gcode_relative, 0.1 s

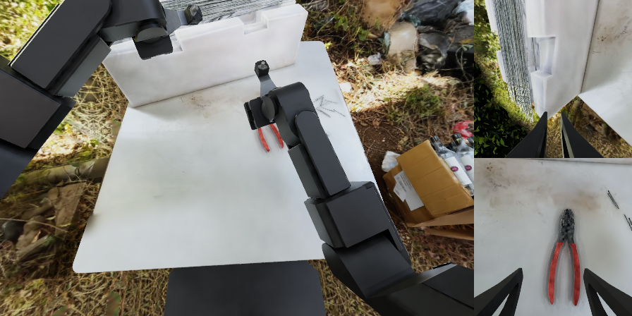R 608 -44 110, 56 17 -81, 35 -94 5, 67. L 684 217 266, 65 29 -70, -64 -28 -71, 15. Base. Camera 219 25 546, 50 0 -87, 0 -100 0

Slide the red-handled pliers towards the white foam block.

T1 G91 G1 X0.0 Y0.0 Z0.0 A0.0 B0.0 C0.0 S67.1
T2 G91 G1 X0.0 Y0.0 Z0.0 A0.0 B0.0 C0.0 S14.4
M100 (base) 4.9 -1.2 0.0
